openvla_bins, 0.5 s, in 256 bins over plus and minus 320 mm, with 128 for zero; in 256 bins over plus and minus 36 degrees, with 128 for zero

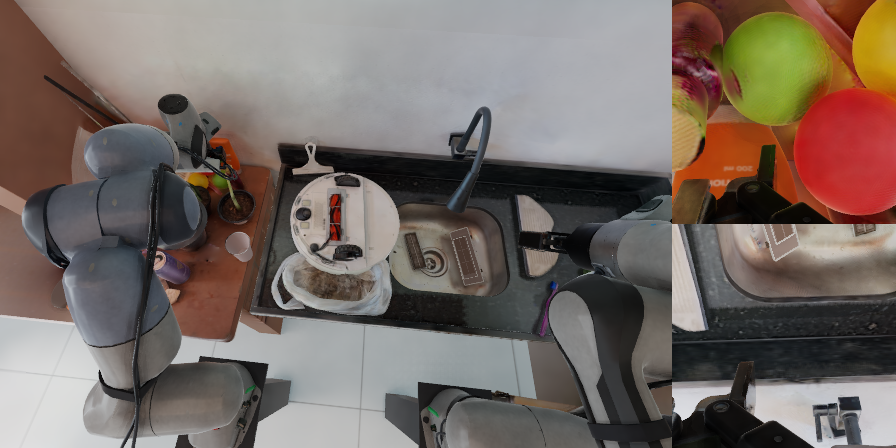R 408 33 608, 4 -3 100, -99 -10 4, 88. L -450 -209 1081, -16 25 96, -98 4 -17, 82. Camera 949, 0 -44 -90

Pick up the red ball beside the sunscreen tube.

128 128 128 128 128 128 255 127 129 133 128 128 128 238
